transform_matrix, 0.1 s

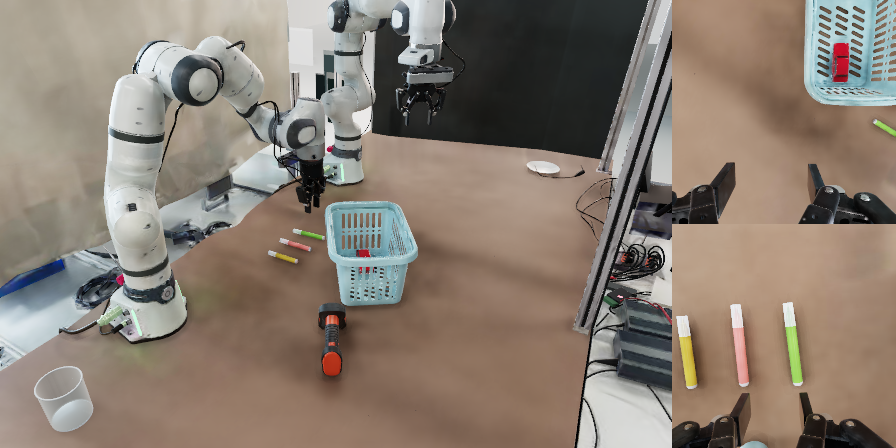R 143 18 133, 1 -2 -100, 4 100 -2, 45. L 427 168 422, 0 0 -100, -82 -57 0, 63. Camera 882 -1126 857, -43 75 -50, 87 49 0
right matrix: -0.999 0.043 0.005 0.143 0.042 0.999 -0.020 0.018 -0.006 -0.020 -1.000 0.133; gripper: 0.045
left matrix: 0.566 -0.825 -0.002 0.427 -0.825 -0.566 0.002 0.168 -0.002 0.000 -1.000 0.422; gripper: 0.063

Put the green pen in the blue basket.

right matrix: -1.000 -0.012 0.000 0.138 -0.012 1.000 0.005 0.033 0.000 0.005 -1.000 0.116
left matrix: 0.564 -0.826 -0.002 0.427 -0.826 -0.564 0.002 0.168 -0.002 0.001 -1.000 0.422; gripper: 0.062
